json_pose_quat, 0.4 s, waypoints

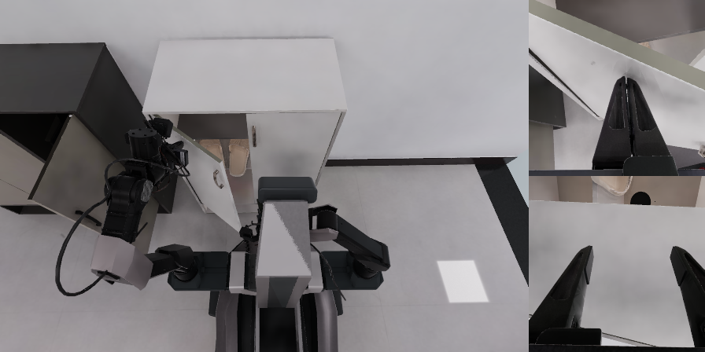R 197 65 124, 90 34 -25, 25 3 97, 59. L 269 287 443, 83 -16 -54, -19 -98 0, 0. Camera -166 48 1080, 46 0 -89, -1 -100 0
{"right": {"position": [0.197, 0.065, 0.124], "rotation": [0.332, 0.468, 0.637, 0.514], "gripper": 0.059}, "left": {"position": [0.269, 0.287, 0.443], "rotation": [0.045, 0.873, -0.084, 0.478], "gripper": 0.000}}

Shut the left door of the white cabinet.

{"right": {"position": [0.197, 0.065, 0.123], "rotation": [0.333, 0.467, 0.638, 0.513], "gripper": 0.060}, "left": {"position": [0.289, 0.237, 0.433], "rotation": [0.044, 0.874, -0.101, 0.473]}}
